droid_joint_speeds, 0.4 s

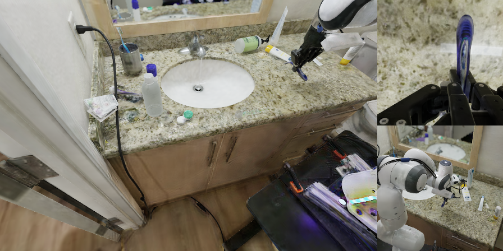R joints -12 0 -6 -144 1 149 -7, 458 -150 76, 7 -2 -100, 23 97 0, 11. Camera 144 570 509, 51 -34 -79, -52 -86 3

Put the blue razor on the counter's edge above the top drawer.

[-0.04, 0.03, -0.07, -0.19, 0.03, 0.21, -0.07, 1.00]
